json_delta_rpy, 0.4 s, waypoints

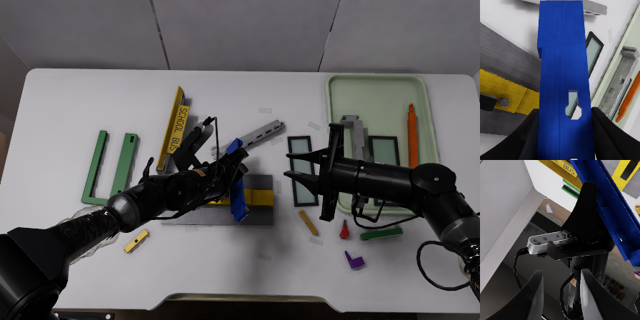R 291 -94 261, 33 84 -43, -82 4 -57, 26. L 315 7 136, 41 -52 -75, 46 -60 66, 36. Camera 32 2 929, 37 0 -93, 2 -100 1

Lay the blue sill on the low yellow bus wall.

{"right": {"position": {"x": -0.1, "y": -0.1, "z": -0.1}, "rotation": {"roll": 0.1, "pitch": -0.1, "yaw": 0.1}}, "left": {"position": {"x": 10.0, "y": -20.3, "z": 36.1}, "rotation": {"roll": -13.8, "pitch": 12.4, "yaw": 10.0}, "grip": 0.00}}
